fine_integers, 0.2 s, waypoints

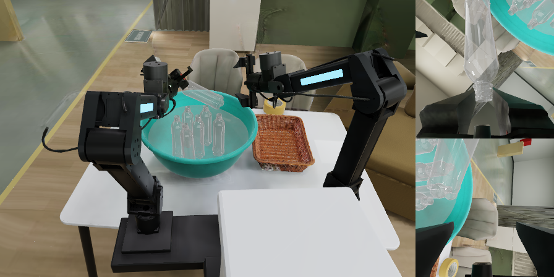R 429 -21 388, 81 46 -36, 37 8 93, 86. L 376 172 418, 93 -30 -20, 10 75 -66, 22. Camera -466 128 847, 78 -5 -62, -5 -100 1
42882,-2103,38804,12296,18765,13660,8580,37622,17199,41756,-3883,17936,-7452,2240

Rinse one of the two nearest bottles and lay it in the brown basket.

42935,-1521,38450,12706,18763,14184,8580,37653,16837,42623,-5542,16387,-8234,0
